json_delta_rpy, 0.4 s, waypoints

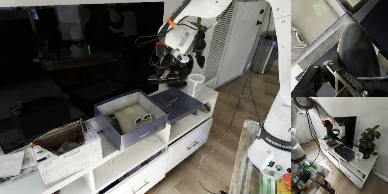R 595 -264 423, 41 10 -91, 48 -87 12, 67. Camera 164 679 918, 41 -75 -53, -86 -50 5

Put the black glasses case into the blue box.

{"arm": {"position": {"x": 54.1, "y": 156.1, "z": 6.4}, "rotation": {"roll": -0.5, "pitch": -7.9, "yaw": 11.6}, "grip": 0.32}}
